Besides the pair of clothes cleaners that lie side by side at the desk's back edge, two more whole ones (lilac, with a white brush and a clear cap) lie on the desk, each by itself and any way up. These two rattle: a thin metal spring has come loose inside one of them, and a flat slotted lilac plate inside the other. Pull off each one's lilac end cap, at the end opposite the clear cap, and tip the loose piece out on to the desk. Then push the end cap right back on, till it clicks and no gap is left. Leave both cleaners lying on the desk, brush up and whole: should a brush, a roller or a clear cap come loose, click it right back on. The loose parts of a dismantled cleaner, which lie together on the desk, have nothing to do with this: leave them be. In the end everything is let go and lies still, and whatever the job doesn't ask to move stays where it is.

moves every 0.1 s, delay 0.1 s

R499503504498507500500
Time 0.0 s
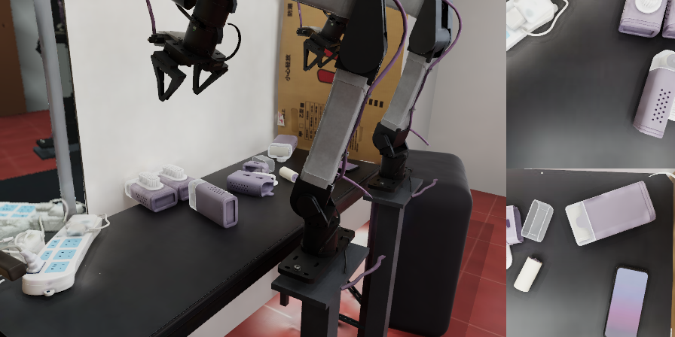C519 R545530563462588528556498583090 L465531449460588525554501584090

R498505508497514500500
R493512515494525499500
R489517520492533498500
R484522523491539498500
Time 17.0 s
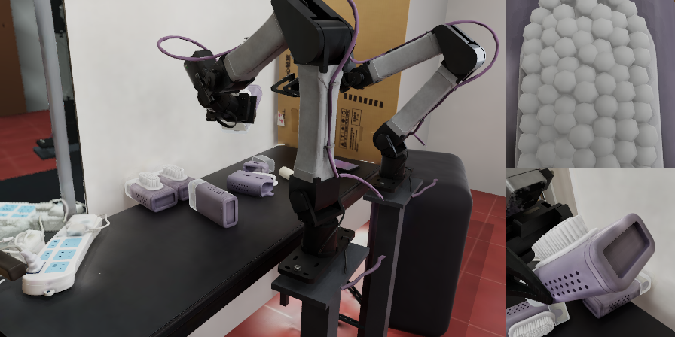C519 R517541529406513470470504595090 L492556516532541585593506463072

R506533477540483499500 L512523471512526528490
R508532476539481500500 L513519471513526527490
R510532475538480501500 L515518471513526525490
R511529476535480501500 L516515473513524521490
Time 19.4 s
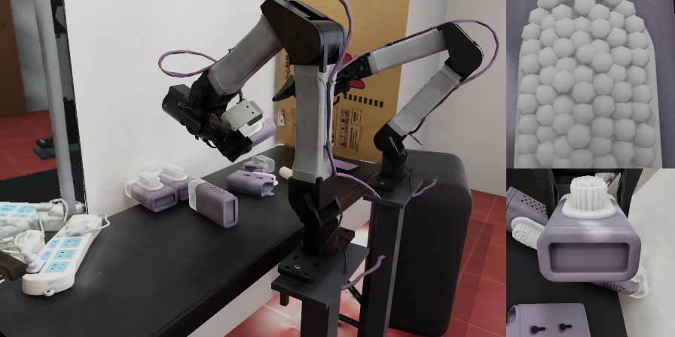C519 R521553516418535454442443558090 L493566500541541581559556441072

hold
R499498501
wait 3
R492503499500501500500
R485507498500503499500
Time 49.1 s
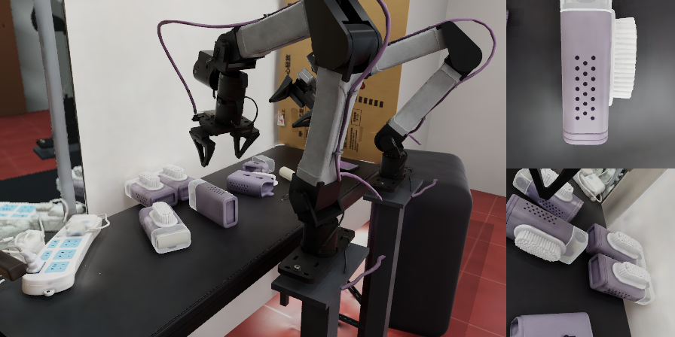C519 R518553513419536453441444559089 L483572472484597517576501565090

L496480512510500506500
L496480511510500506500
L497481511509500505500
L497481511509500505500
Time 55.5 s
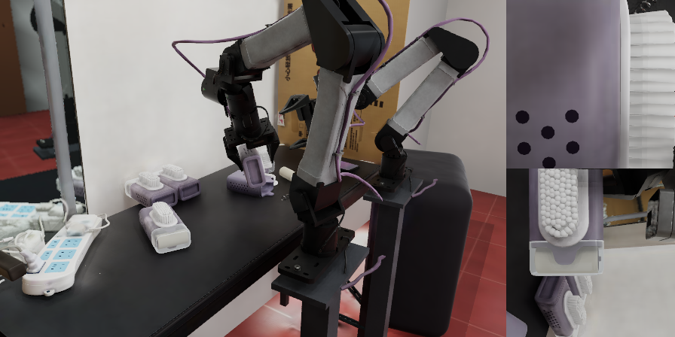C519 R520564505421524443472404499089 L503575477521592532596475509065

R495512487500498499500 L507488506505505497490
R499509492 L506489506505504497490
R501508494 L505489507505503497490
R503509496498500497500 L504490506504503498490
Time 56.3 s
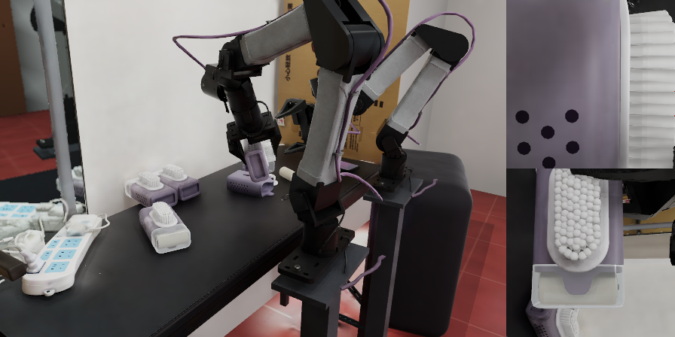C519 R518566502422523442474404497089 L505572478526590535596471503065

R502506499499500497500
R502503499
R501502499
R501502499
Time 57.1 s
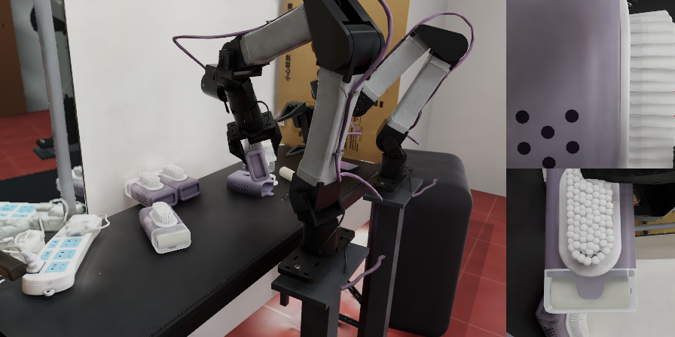C519 R519567502422524442472404498089 L505572478526590535596471503065

hold
hold
hold
R491495499500501503500
R482490497501502506500
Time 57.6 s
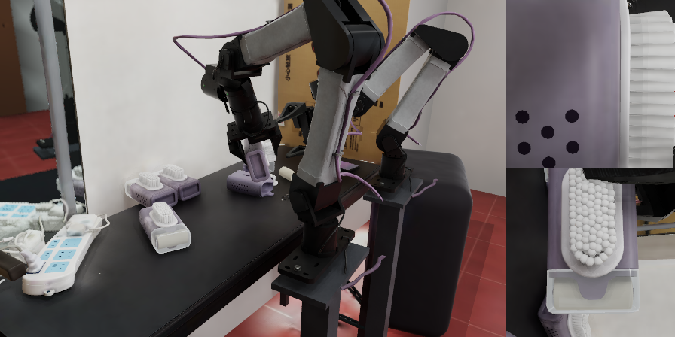C519 R518567501423525442471404498089 L505572478526590535596471503065

R472493489500502506500
R464494484500502506500
R461493483500502506500
R461490485500502507500
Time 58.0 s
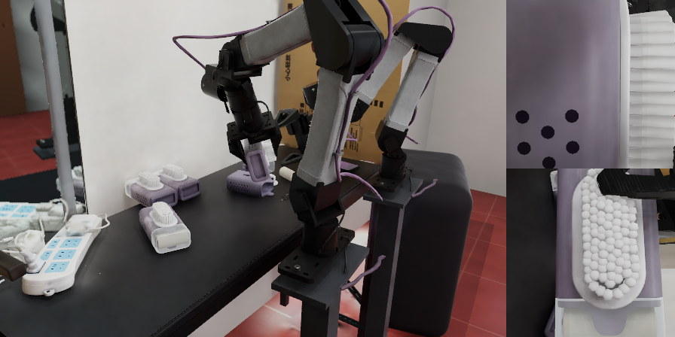C519 R512572494425527439467406498089 L505572478526590535596471503065

R465488488500503508500
R469490488500503507500
R472492488500502506500
R473493489500502506500
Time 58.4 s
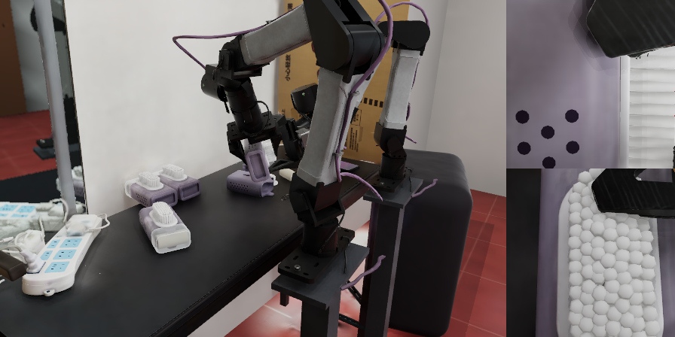C519 R504574488425527439468405497089 L505572478526590535596471503065

R479495492500502505500
R485497494499501503500
R490495497499501503500
R491494499499501503500
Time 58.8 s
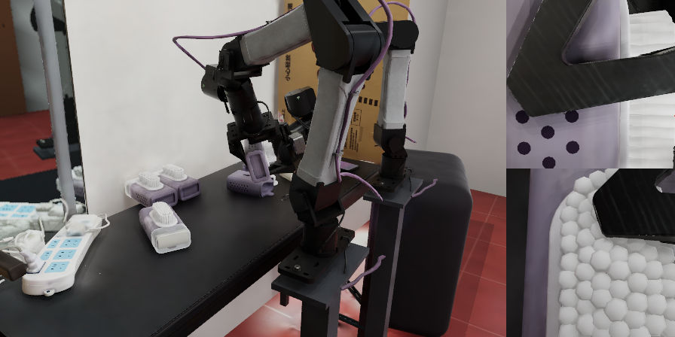C519 R501575486425527440468405497089 L505572478526590535596471503065

R492493500500501503500
R493493501500501503500
R493493501500500503500
R493493501500500503500
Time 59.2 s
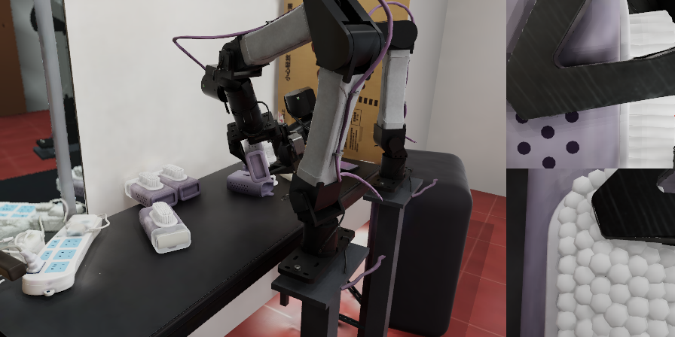C519 R501575486425527440468405497089 L505572478526590535596471503065

R494494500500500503500
R496496501
R498498501
R499498500
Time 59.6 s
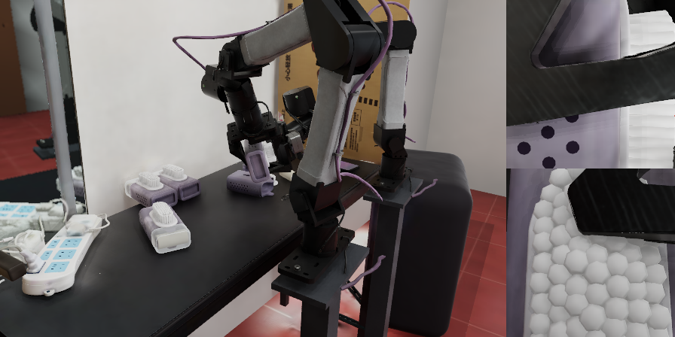C519 R500574486424526440470405497089 L505572478526590535596471503065

R499498500
hold
hold
hold
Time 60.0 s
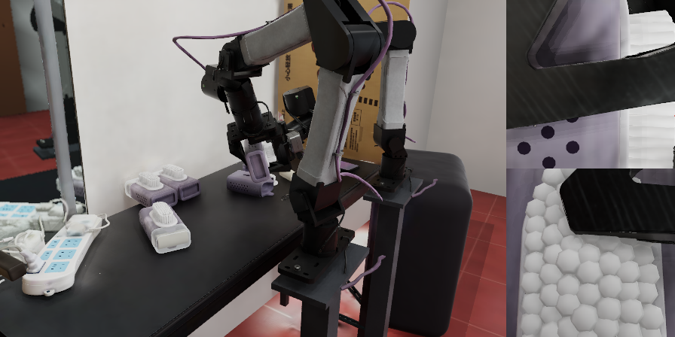C519 R500573486424525440471404497089 L505572478526590535596471503065

hold
R500500500500500500463
R500500500500500500463
R500500500500500500479
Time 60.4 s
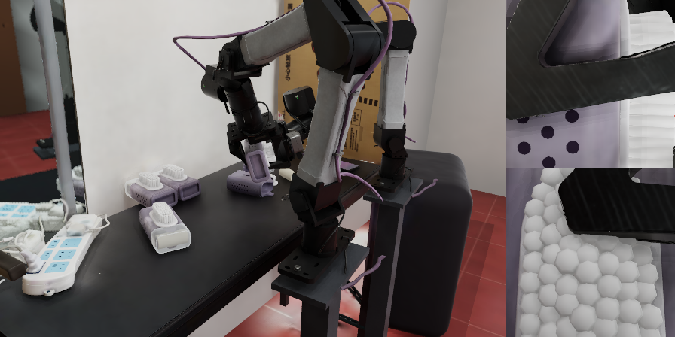C519 R500573486424525440471404497071 L505572478526590535596471503065

R500500500500500500481
R500500500500500500481
R500500500500500500481
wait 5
L500500500500500500521
L500500500500500500521
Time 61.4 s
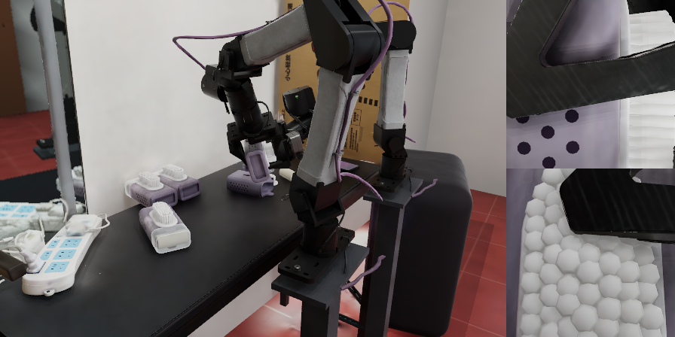C519 R500573486424525440471404497071 L505572478526590535596471503075

L500498497499500500523
L500497495499499499506
L499489490498500499500
L498481486
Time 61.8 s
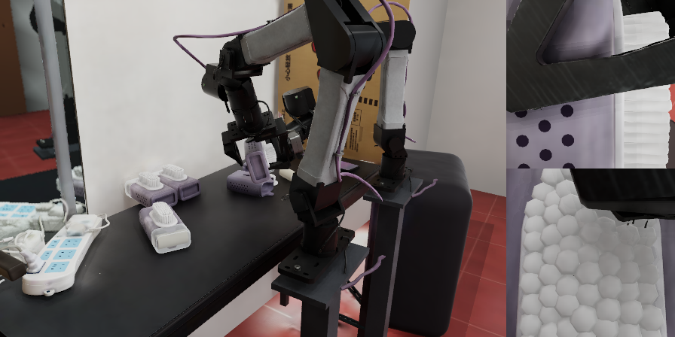C519 R500574486424525440470405497071 L505571477526590535596471504089

R501500500500500499490 L494469484499501499500
R502503500500499498490 L493462483501502499500
R503508506499499493490 L488461492507505503500
R503512513499499488490 L486463501514507507500
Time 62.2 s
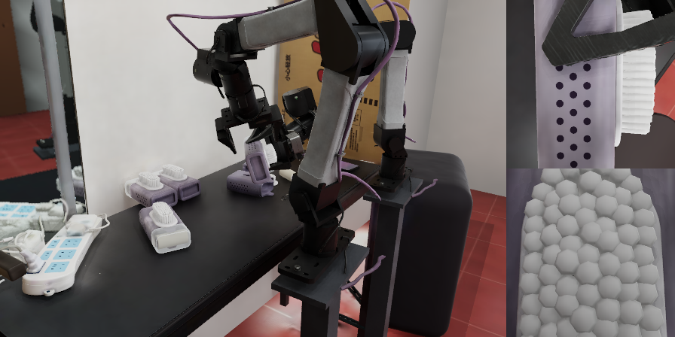C519 R500575487425528440466406497071 L500559475521589540597476503089

R503516520498498482490 L488476517522512513500
R503516523496497478490 L489487530529516517500
R507511527493496476490 L491493536534519521500
R512507529490496474490 L492496538536520524500
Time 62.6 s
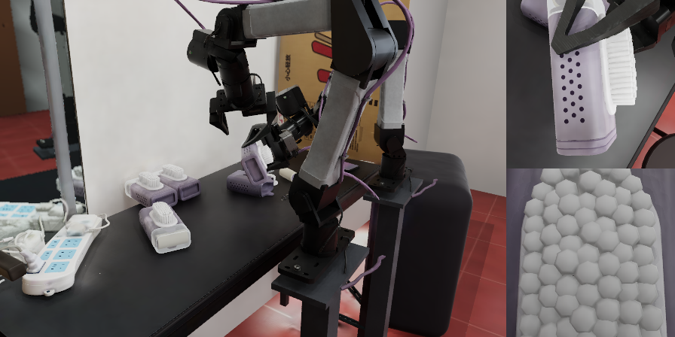C519 R498579498430540441450414502071 L498556480515580559599491486089

R518501529487497474490 L493491535537520527500
R523495527484497474490 L495485533538520529500
R528487524480498476490 L498481528537520530500
R531480522478499477490 L501480524536520531500
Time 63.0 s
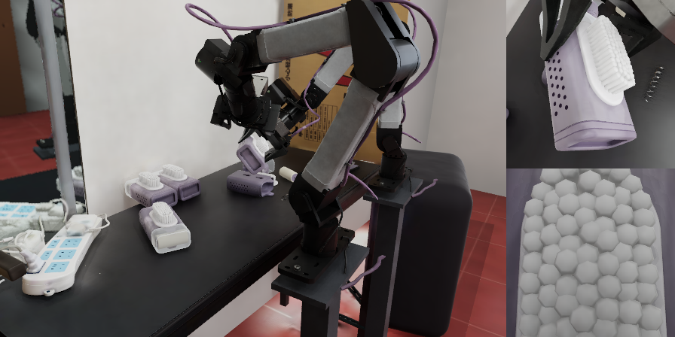C519 R499577510435547440435425512071 L499556486511562577594518472089

R531473520477500481490 L505482518533519530500
R529467517477501484490 L508484513530518529500
R523469511481501490490 L507489508523513522500
R517472507485500495490 L506494504516509515500
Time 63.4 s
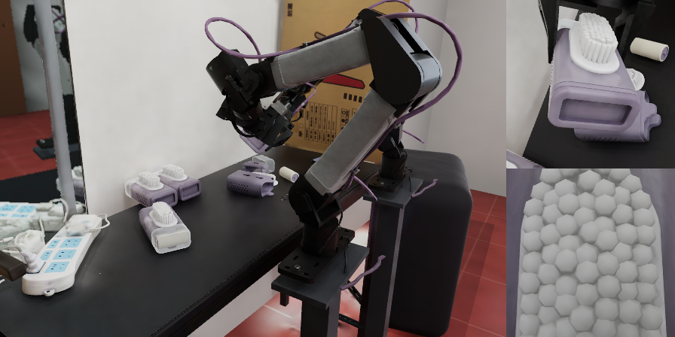C519 R503570522438547437426439528071 L503554489512541590581549467089

R514480498489498497490 L502495504510506509500
R511485493491497499490 L500496503506503505500
R509488491493497500490 L498496503504502503500
R508489491493497500490 L498499502502501502500
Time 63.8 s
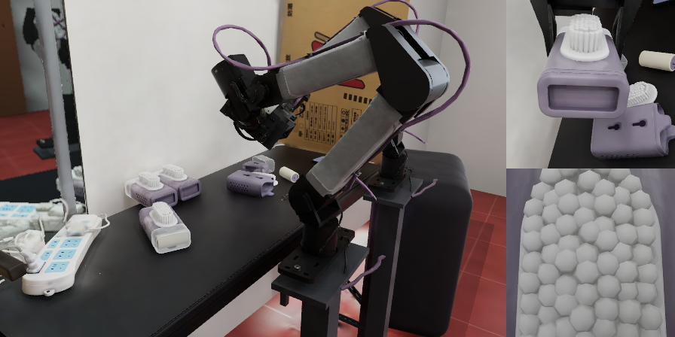C519 R504568523438546436425441530071 L503553489513537592577555468089

R507489492494497500490 L498500501
R507489492494497501490 L498501501
R506490493495498501490 L499501501
R504492496496499501490 L499502501
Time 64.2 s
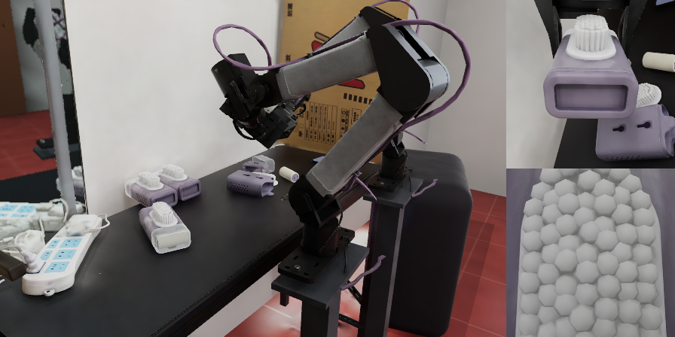C519 R506566521439543433425442531071 L503552489513535593576557468089

R502495498 L500502501
L500502501
hold
hold
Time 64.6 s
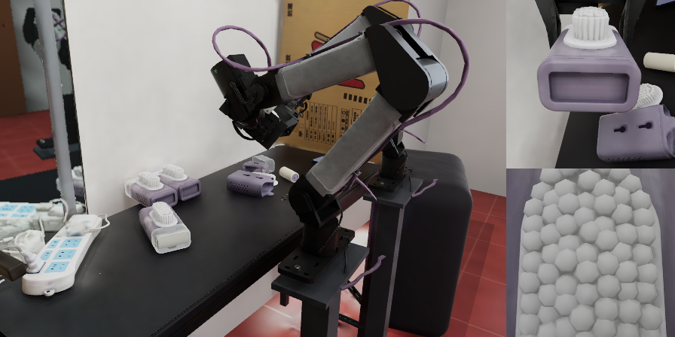C519 R506565521439541432425442532071 L503553490513535593576557468089

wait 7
L498502508500499501500
L497503517500498502500
L500505527500498503500
L501504533500498504500
